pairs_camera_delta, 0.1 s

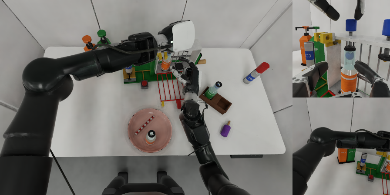R 131 -147 665, -74 -63 23, 67 -68 30, 43, tips 4 116 185, 6 182 179, 0 118 110, -25 125 117, -49 124 113. L 101 -215 601, -11 -36 93, 99 -11 8, 37, tips 5 121 190, 5 176 186, 10 119 114, 34 124 118, 58 125 113. Camera 717, 3 -40 -92

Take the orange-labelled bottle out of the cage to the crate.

R: position x=-1 y=+0 z=+1 rotation rx=-0.2 ry=+0.2 rz=-0.1 grip=-3 thumb thumb_x=+0 thumb_y=+0 thumb_z=+0 index index_x=+0 index_y=+0 index_z=+0 | L: position x=+0 y=+0 z=+0 rotation rx=+0.0 ry=+0.0 rz=-0.1 grip=+6 thumb thumb_x=+0 thumb_y=+1 thumb_z=+0 index index_x=+0 index_y=+0 index_z=+0 middle middle_x=+0 middle_y=+0 middle_z=+0
